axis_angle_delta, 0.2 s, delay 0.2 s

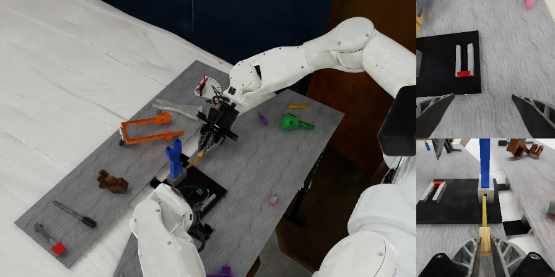R 486 -76 172, 7 79 -61, 100 -10 -1, 14. L 364 135 207, 0 -46 -89, -98 18 -9, 75. Camera 108 450 1038, 36 -52 -78, -82 -57 0

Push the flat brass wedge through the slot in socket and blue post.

right position: 0.1 0.0 0.1; rotation: -0.57 -0.64 -0.51 0.2; gripper: 0.0
left position: 8.3 0.1 -2.9; rotation: 0.35 0.73 0.59 6.1; gripper: 8.1
